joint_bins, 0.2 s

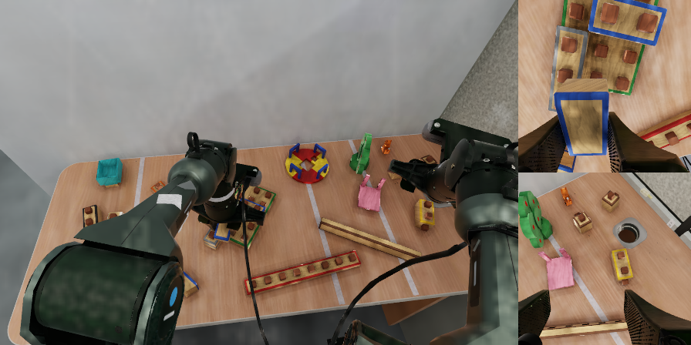R joints -32 66 -51 -4 49 4, 242 -309 200, 44 -29 -85, -55 -84 0, 60. L joints -19 91 -55 0 60 2, 256 76 90, -1 1 -100, -33 -94 0, 31. Camera -31 33 657, 59 -6 -80, -10 -100 0

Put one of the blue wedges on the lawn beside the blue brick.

128 128 128 128 128 128 152 112 141 125 127 120 131 0
